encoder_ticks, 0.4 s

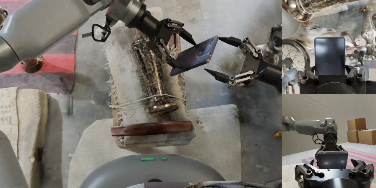R joints -63 49 34 107 43 -19 -61, 432 -118 550, 35 93 -3, 93 -36 -13, 97. L joints -20 -56 63 -73 120 -6 -69, 444 -72 497, -38 -80 -47, 93 -35 -14, 80. Camera 114 48 1273, 28 1 -96, 3 -100 0
1327,2601,2439,3266,2535,1835,1354,97,1825,1406,2765,1212,3413,1983,1264,80

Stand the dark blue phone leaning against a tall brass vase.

1345,2612,2418,3267,2527,1827,1370,97,1825,1406,2765,1212,3413,1983,1264,64
